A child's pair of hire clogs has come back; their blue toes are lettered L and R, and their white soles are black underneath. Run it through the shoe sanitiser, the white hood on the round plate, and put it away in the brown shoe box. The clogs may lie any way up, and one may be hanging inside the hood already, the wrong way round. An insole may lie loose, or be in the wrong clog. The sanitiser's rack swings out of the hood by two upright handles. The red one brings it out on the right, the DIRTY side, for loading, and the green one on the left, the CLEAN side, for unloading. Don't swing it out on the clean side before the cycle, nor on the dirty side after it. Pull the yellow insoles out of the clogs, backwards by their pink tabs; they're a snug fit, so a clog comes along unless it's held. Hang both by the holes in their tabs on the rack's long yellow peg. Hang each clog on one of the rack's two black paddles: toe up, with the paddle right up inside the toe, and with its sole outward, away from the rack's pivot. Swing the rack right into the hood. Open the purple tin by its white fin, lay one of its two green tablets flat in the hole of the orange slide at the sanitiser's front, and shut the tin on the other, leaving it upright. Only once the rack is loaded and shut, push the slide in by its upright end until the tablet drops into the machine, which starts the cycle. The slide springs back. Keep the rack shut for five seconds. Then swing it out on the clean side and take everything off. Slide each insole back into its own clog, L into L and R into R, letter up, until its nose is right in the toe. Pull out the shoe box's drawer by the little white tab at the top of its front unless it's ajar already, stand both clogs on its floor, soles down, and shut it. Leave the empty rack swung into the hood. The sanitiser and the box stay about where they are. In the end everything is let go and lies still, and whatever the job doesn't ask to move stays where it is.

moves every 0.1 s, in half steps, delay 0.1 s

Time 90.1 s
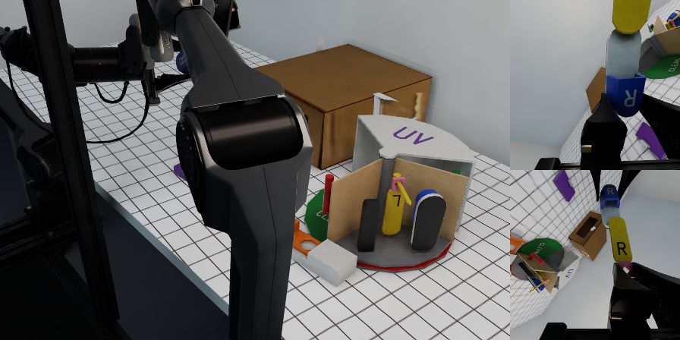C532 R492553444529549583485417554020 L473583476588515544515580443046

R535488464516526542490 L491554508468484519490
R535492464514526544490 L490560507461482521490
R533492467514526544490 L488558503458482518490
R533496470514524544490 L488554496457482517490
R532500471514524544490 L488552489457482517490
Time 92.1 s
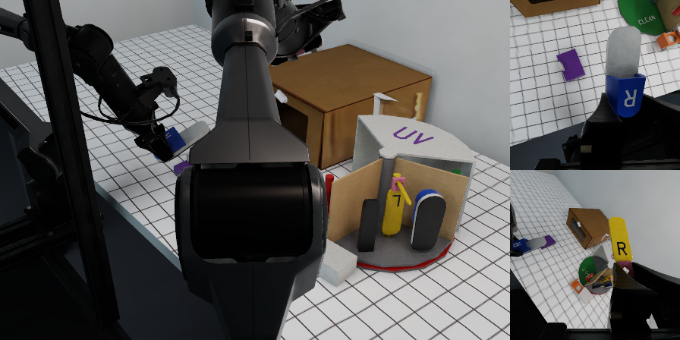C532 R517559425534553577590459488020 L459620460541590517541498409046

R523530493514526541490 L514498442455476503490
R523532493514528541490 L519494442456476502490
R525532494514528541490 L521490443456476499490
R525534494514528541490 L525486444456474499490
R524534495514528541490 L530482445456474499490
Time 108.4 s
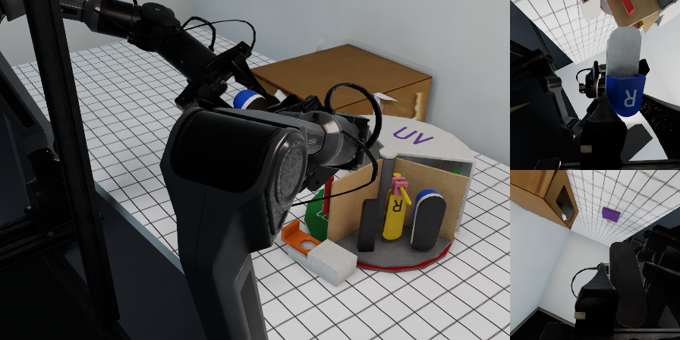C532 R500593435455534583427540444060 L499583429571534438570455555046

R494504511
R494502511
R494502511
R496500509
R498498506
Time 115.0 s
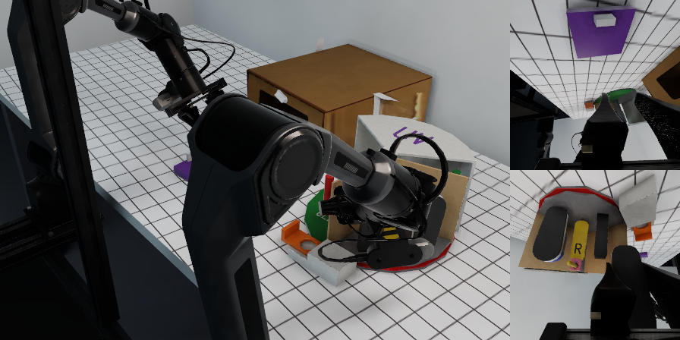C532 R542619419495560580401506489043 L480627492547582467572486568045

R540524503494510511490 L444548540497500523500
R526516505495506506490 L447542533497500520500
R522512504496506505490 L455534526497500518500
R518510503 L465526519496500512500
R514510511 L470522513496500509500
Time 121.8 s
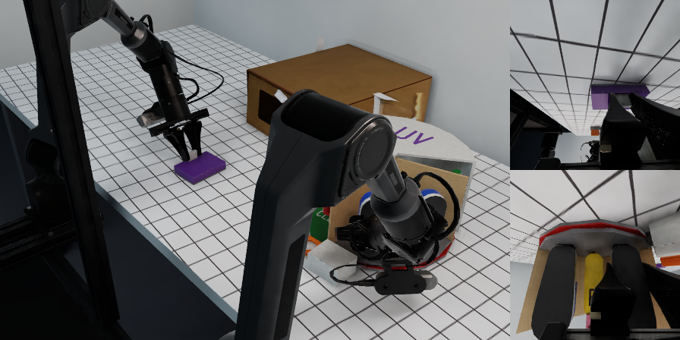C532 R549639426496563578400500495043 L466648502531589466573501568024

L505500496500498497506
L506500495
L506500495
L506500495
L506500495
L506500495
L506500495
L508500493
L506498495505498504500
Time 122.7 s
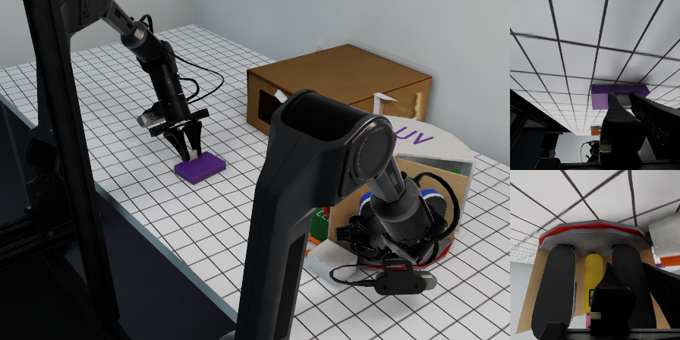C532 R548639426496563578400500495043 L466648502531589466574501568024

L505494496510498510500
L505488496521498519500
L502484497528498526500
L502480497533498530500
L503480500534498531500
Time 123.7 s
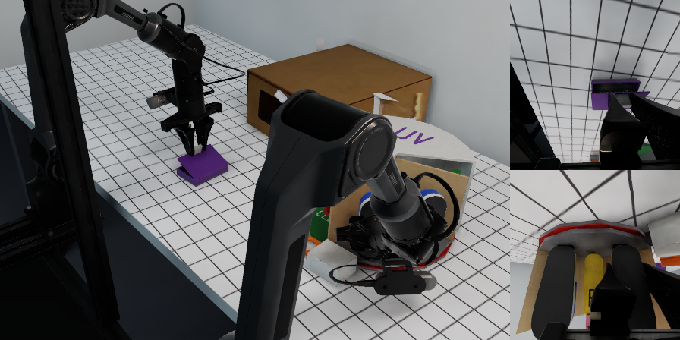C532 R548639426496563578400500495043 L469642499504600495574501568024

L503492500524498521500
L503492500521498519500
L502494501519498517500
L499498502513500512500
L498500503508500506500
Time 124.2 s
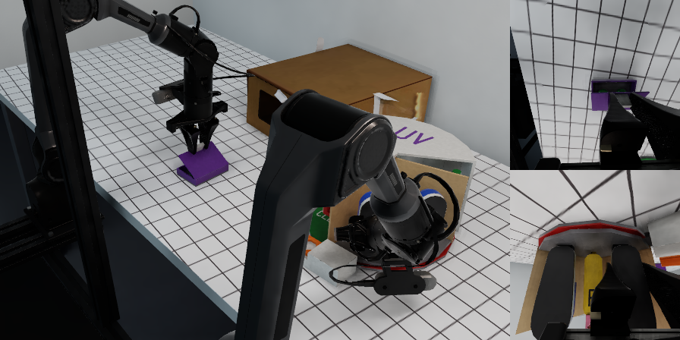C532 R548639426496563578400499495043 L470640498492599508573500568024

L498502503
L498502503
L498502503502500504514
L498502503502500504513
L498502503503500502507
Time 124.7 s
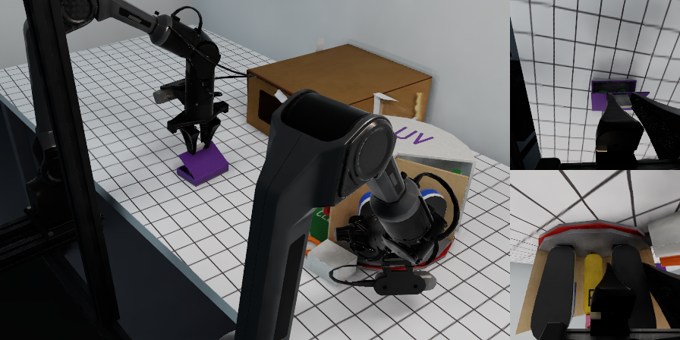C532 R548639426496563578400500495043 L470640498491599509573500568032

L499500504
L499500504
L499500504
L499500504
L499500504
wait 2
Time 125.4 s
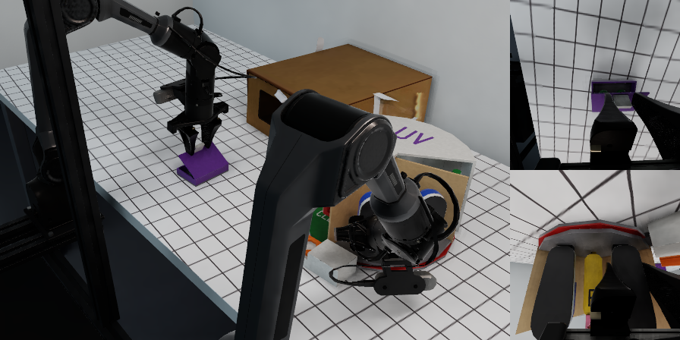C532 R548639426496563578400500495043 L469640498490599510573500568036

hold
hold
hold
R500500500501500498514 L501500498495500496500
R500500500501500498510 L501500498490500493500
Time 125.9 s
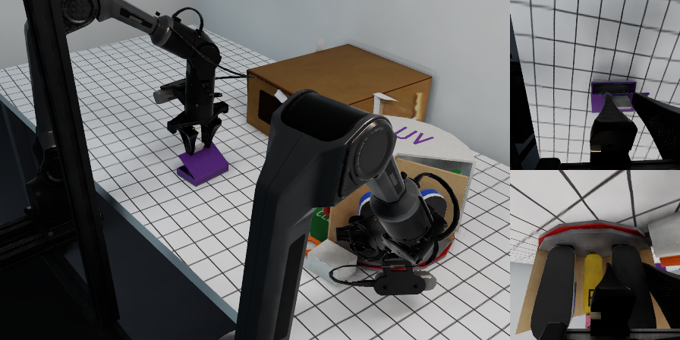C532 R548639426496563578400499495045 L469640499490599511573500568036

L504500495481500483500
R507492508 L505500494471500475500
R510482497 L508500493467500470500
R511474486 L508496493467500467500
R505458466501500498500 L510496493467500467500
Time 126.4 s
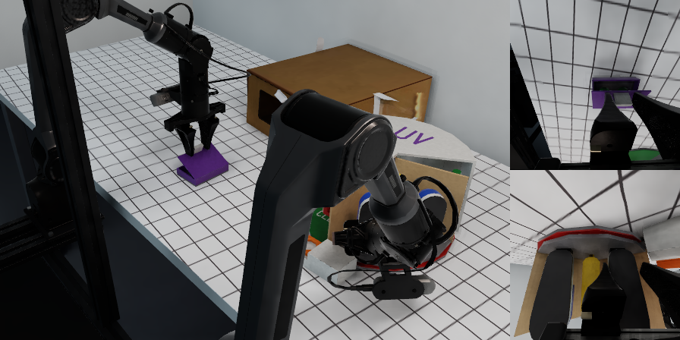C532 R548639424496563577400500494053 L469641498501600495573503568036

R496450452498496499500 L510494493468500466500
R474448448492488494500 L510494493468500466500
R454454448486480489500 L509496492469500469500
R459468464487482490500 L506498492474500478500
R459476469484480488500 L504498491474502478500
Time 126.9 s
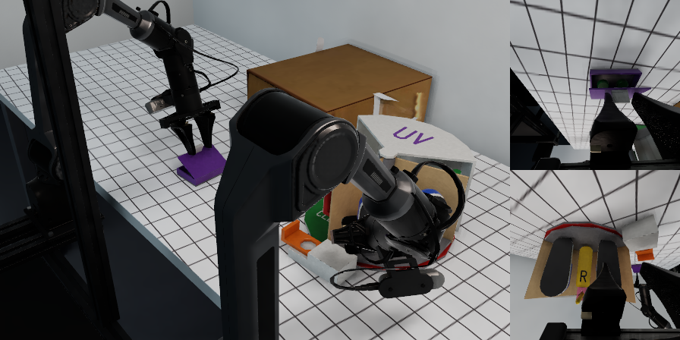C532 R543630415493566574401505486053 L471641498522594475573501568036

R453480469479474484500 L506496489471500475500
R449482471475468481500 L506494492474500475500
R449486474473466479500 L506494492477500477500
R459486481475466476500 L505494494485500486500
R468484486477466475500 L504496495492500491500
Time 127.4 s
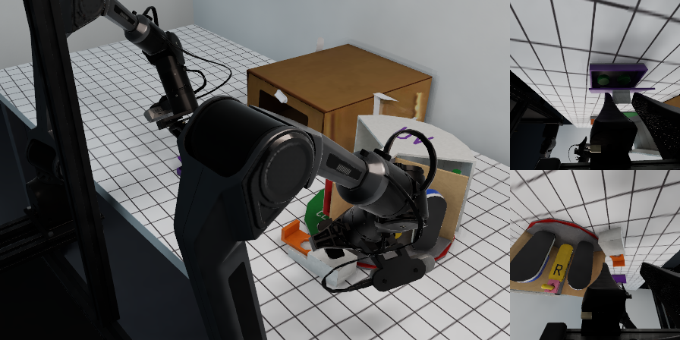C532 R533628407487579560407511464053 L472641497533586461574502567036

R476484492478466473500 L504496495494500495500
R481484495479466471500 L502496497
R486484502482468471500 L502494497495498496495
R491484506482468471500 L501494498498498496495
R494482511483468469495 L503494500498498496492
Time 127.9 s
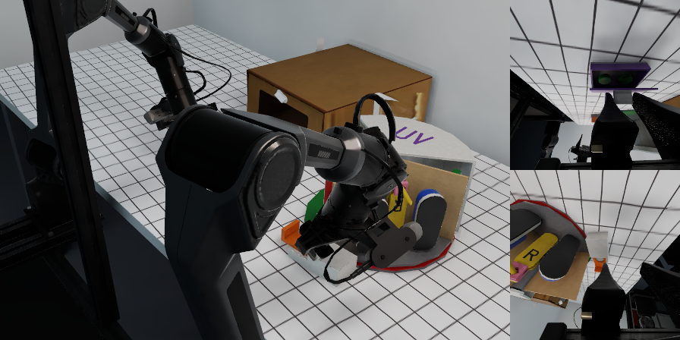C532 R526627405487590542423518439053 L472641496534585459574503567033

R496480515484466468495 L503494500498498496492
R499480522485466466492 L503494500498498496492
R501480526485466466494 L503494500498498496492
R501482531487468468494 L503494500498498496492
R503484535487468468500 L503494500498498496495
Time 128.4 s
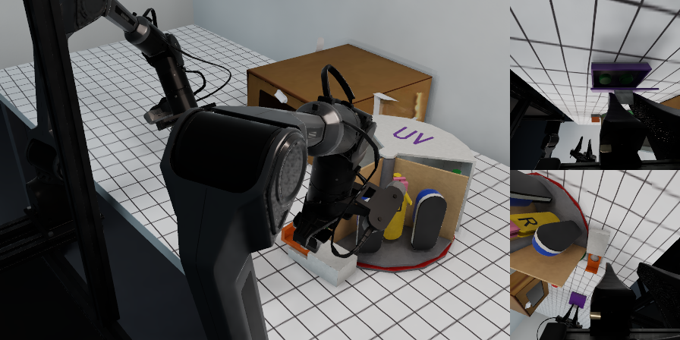C532 R524624406498596529446523419042 L472641496534584459574503567024

R503484540488468466495 L503494500498498496495
R502482544489468464500 L502496497498500499506
R501482548491468466495 L504494495505500504500
R500482553492468464500 L504492495508500509500
R499482554492468464495 L505488494519500517500
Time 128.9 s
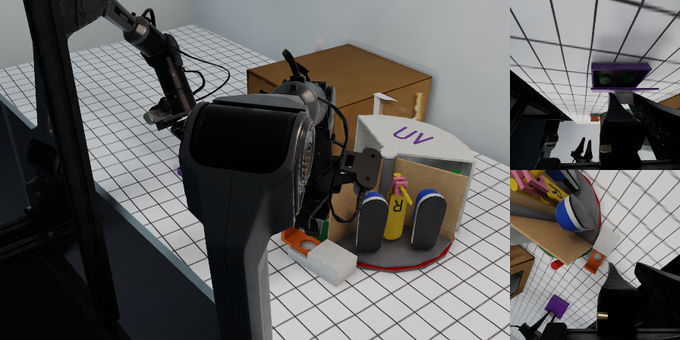C532 R523623413514597520473523406034 L472641496535584459573503568024

R499480557493468462500 L506486495529502525500
R498480559493470462500 L508484496534500528500
R497480560495470461500 L510484497535500529500
R497482560495470461500 L510486497537498531500
R498482562495470461500 L508486499537498531500
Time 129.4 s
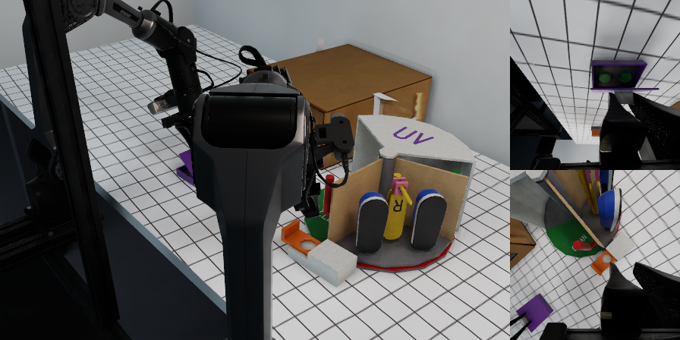C532 R523621422534592518502518402031 L473639494518595475574504567024

R500482560495474461500 L508488499538500529500
R500482556496476462500 L507490500535500527500
R500484546499482472500 L505492504527498521500
R504486538499486474500 L504494505519498515500
R503486535500488477500 L504494505514500511500
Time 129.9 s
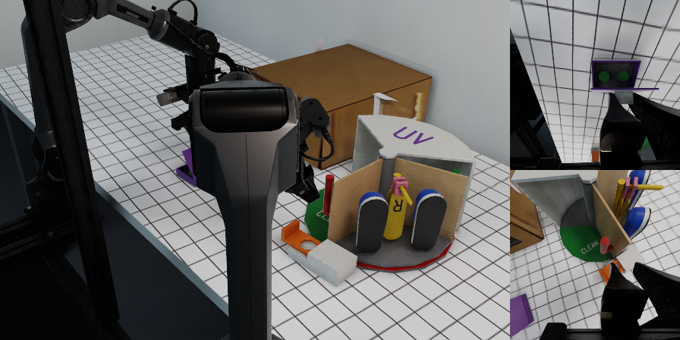C532 R523620430552583519523508403031 L475638492501600495574503567024

R505488534500488477500 L504496505514500508500
R503486532500488480500 L504496505512500507500
R499488527502492487500 L502496507511500506500
R501488526501494486500 L502496507508502503500
R504488528501492483500 L504496508506502502500
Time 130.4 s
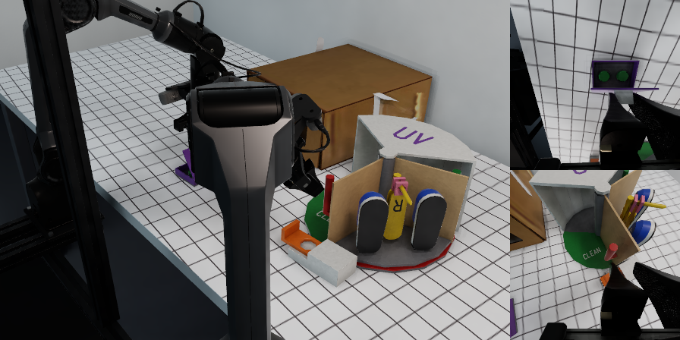C532 R525619433561577520530501405031 L475638492496600500573503568024

R502490524501494486500 L504496508
R499490522504496491500 L504496508
R497490518505498496500 L502496507
R495490516506498499500 L504496508504502501514
R493490515 L502498507504502501513
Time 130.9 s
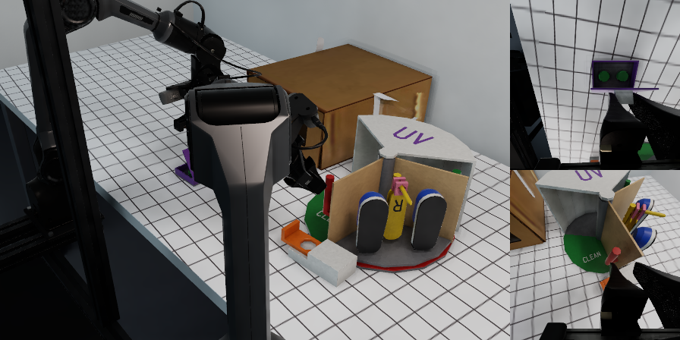C532 R526619434565573520533497406031 L475637492495600501573503568027

R493490515 L504498505503500500507
R493492515 L502498504
R493492515
R493490515
R493490515
R493492515
R493492515
R493492515
R493492515
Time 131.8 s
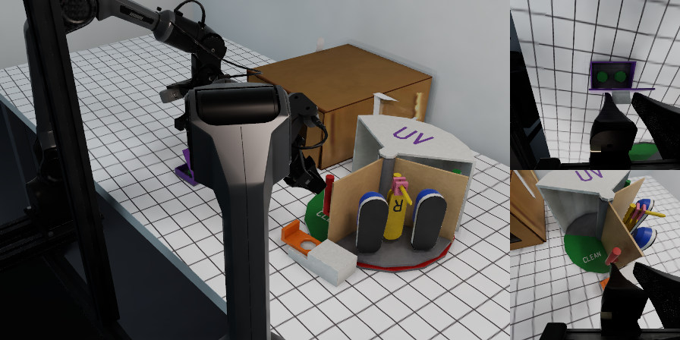C532 R526619434565573520533497405031 L475637493495600502573502568036

R493492515
R495494514
R497496508
R499498504
R499498504
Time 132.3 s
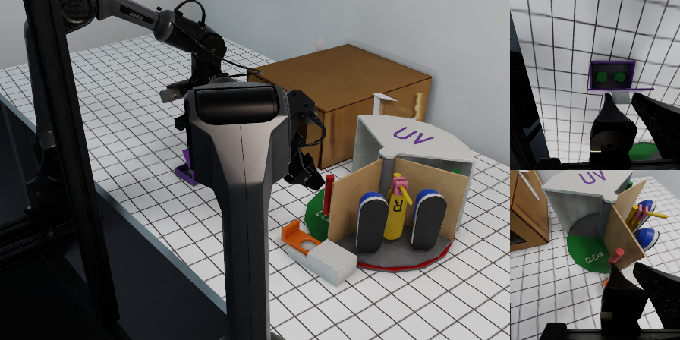C532 R525618436565573522533498406031 L475637493495600503573502568036

R499498504
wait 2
L501500498494502495500
L501502498487502490500
L501502496479502481500
L501502496471500473500
L502500494465500466500
L503498492465500463500
L505496494466500462500
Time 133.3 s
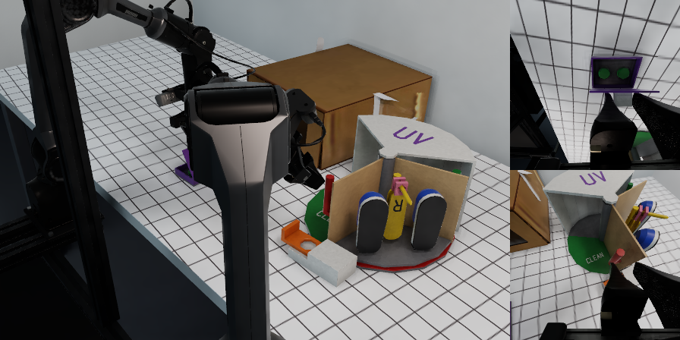C532 R525618436565573522533499406031 L475638492508599485574504567036

L505494494466500462500
L505494494466500462500
L503496492465500463500
L502498491467500470500
L502498491474500475500
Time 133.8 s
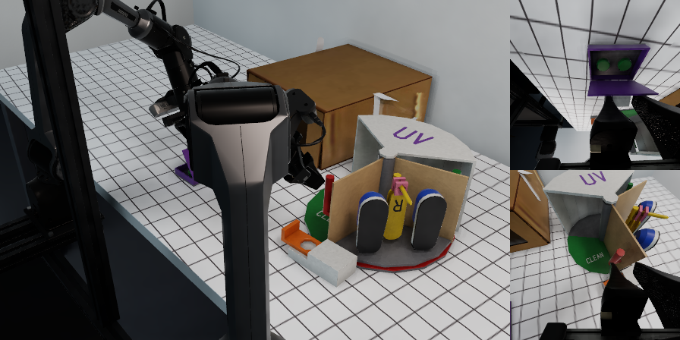C532 R525618436565573522533499406031 L475637492531588464574501567036

L502498491484500485500
L500498493492498491500
L500498493494498495495
L499500494495498496495
L498500496497498498492
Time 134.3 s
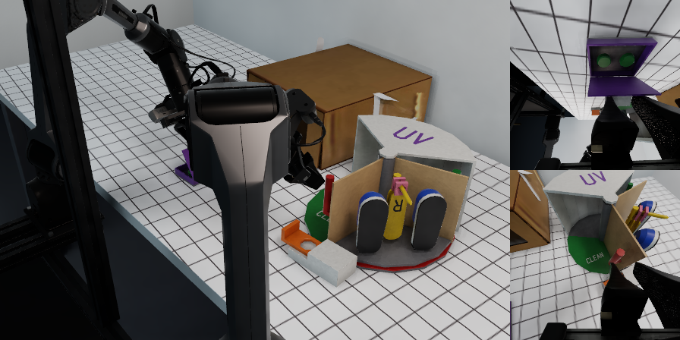C532 R525618436565573522533499406031 L476637492538582457575500567033

L498500496497498498492
L498500496497498498492
L500500497497498498492
L500500497497498498492
L500500497497498498495
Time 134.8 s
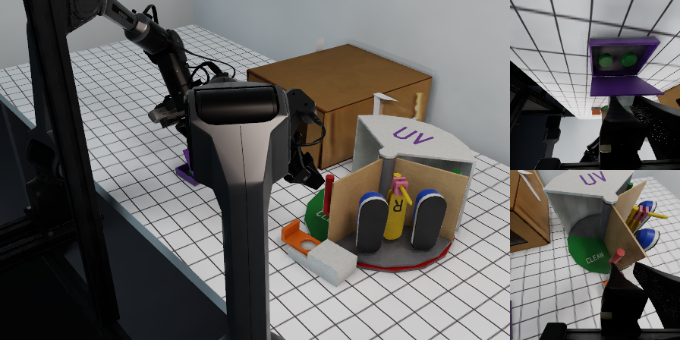C532 R525618436565573522533499406031 L476637491538582457575501566025

L501500498497498498495
L502500497503498502506
L503500492510498510500
L507500490521496521500
L510500490531498529500
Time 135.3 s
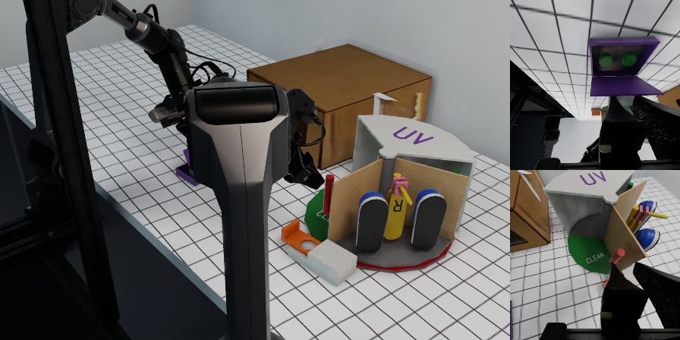C532 R525618436565573522533499406031 L476637491536584459574501567024

L511500488536498532500
L510502490536498532500
L504504495527498523500
L502504497527498521500
L504506495527498523500
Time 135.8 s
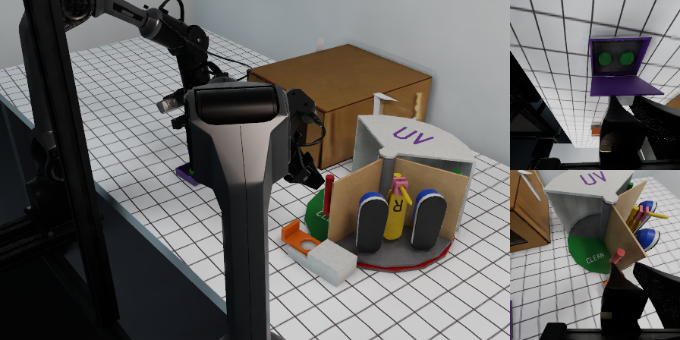C532 R525618436565573522533499406031 L478637488517596478574502567024

L504506498524498521500
L503506500524498518500
L503506500522500517500
L500504503516500512500
L499504504510500507500
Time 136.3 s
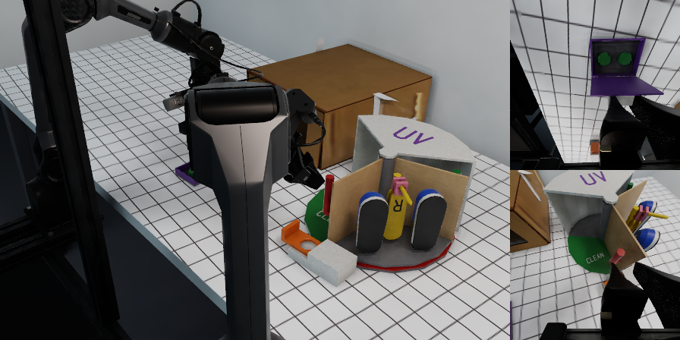C532 R525618436565573522533499406031 L480637487505600493574501568024

L498502503
L496502505
L496502505502502501514
L496502505502502501513
L496502505502502501507
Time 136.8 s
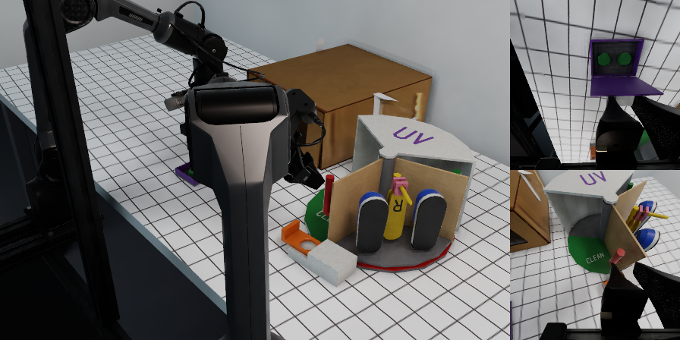C532 R525618436565573522533499406031 L480638487503600495574501568033

L498502503
L498502503
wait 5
L499492502
L499482502
L499468502500504500500
L499454504500508497500
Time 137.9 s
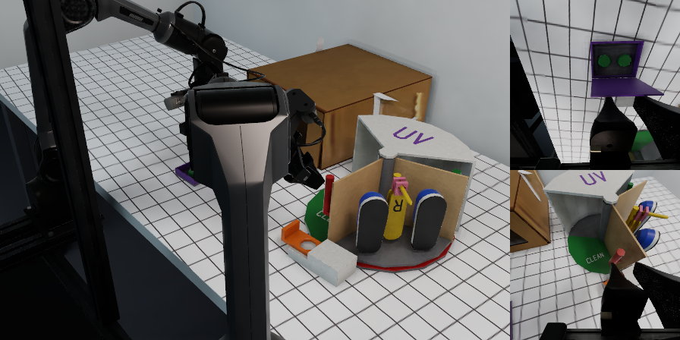C532 R525618436565573522533499406031 L479637487502600496574501567036

L501454506500520493500
L502460507502532491500
L502470507500542490500
L504474508500546487500
L503474510500546487500
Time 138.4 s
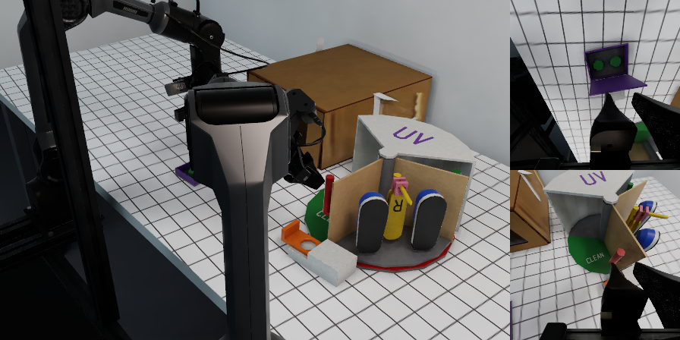C532 R525618436565573522533499406031 L478632489504600496586499551036

L504476508501546486500
L501478508501546486500
L500478510501546486500
L498482513502546484500
L496484512502546484500
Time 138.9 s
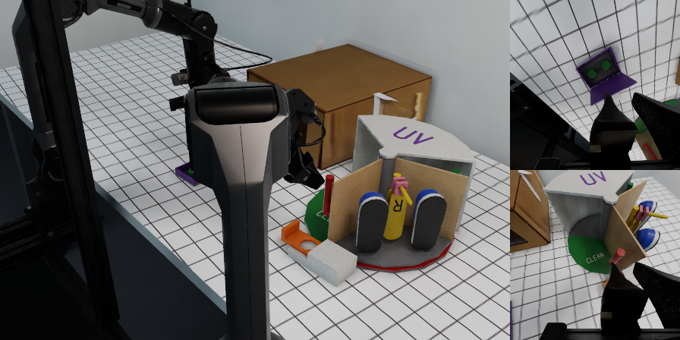C532 R525618436565573522533499406031 L477629492509599494598492520036

L493488512502546484500
L490490513503546482500
L492492514505546484500
L493492515506546482500
L494494518509546482500
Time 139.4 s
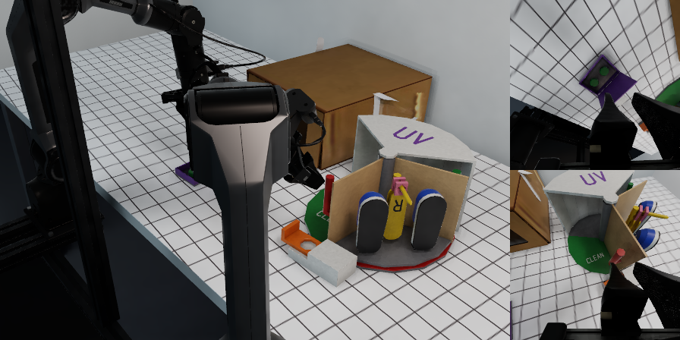C532 R525618436565573522533499406031 L474628495514599491598485487036

L494494518510544480500
L494496518510544480500
L494498518512544481500
L495500516513544480500
L495500516515544481500
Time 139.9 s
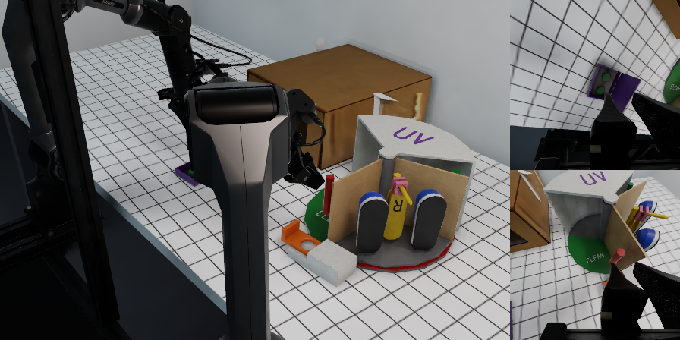C532 R525618436565573522533499406031 L470629499521597490587477455036

L496500515516542479500
L499500514517542481500
L503502512517542481495
L504504511519542482495
L506504509519542482500
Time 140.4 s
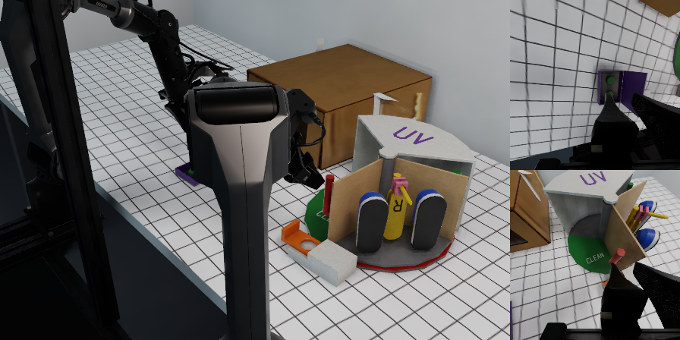C532 R525618436565573522533499406031 L468632502528596491565475428033

L507504508519542482500
L511504506521542483500
L512504504521542483500
L516504502519540485500
L517504501519540485500
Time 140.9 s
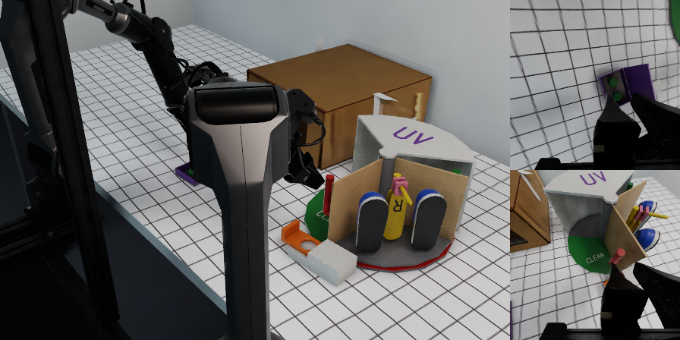C532 R525618436565573522533499406031 L468634503534594493536480409032

L522506497521540486500
L525508494521540486500
L528508489520540487500
L532508484518542489500
L531512483516538489500
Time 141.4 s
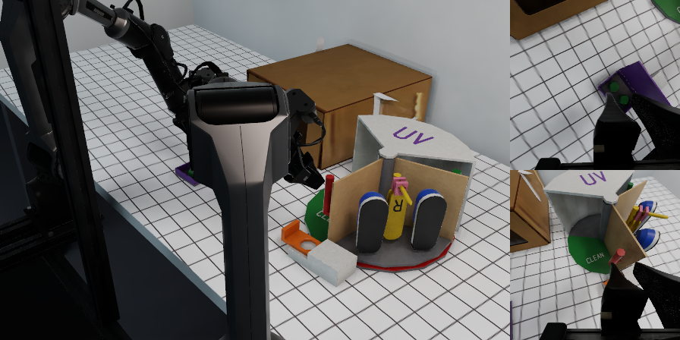C532 R525618436565573522533499406031 L471636502539592494506491401032

L529514482513534490500
L522520487509520492500
L516520492505510494500
L511520496
L510516497
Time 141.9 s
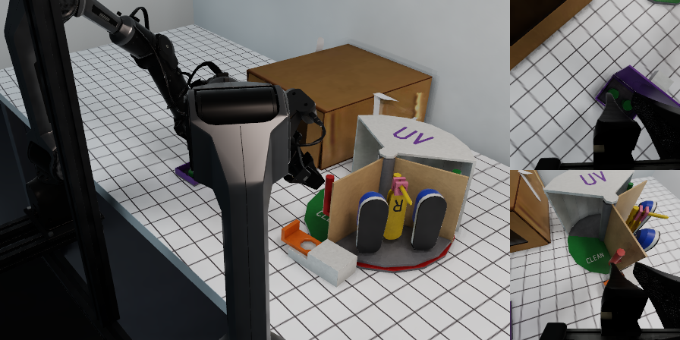C532 R525618436565573522533499406031 L474640500541591493487499401032

L510510497
L510510497
L508514496
L507514498
L507510498
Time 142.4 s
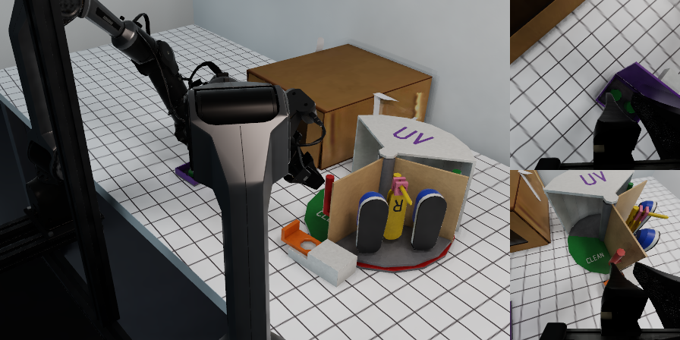C532 R525618436565573522533499406031 L474644500542591493486499401032

L508502499
L508500499
L507498498
L507498498
L507498498
L507498498
L507498498
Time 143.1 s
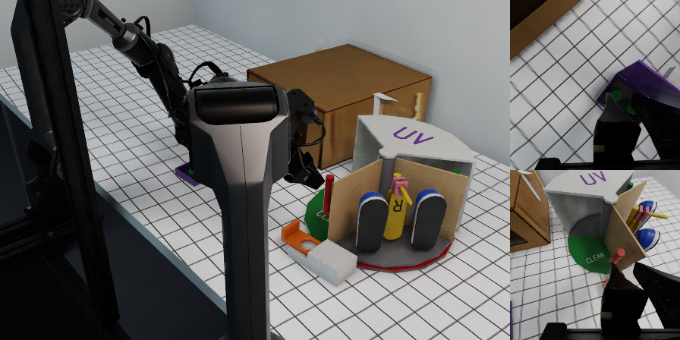C532 R525618436565573522533499406031 L474645500542591493486499401032

L507498498
L504498498
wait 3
L503502500
L504502498
L505506496503498500500
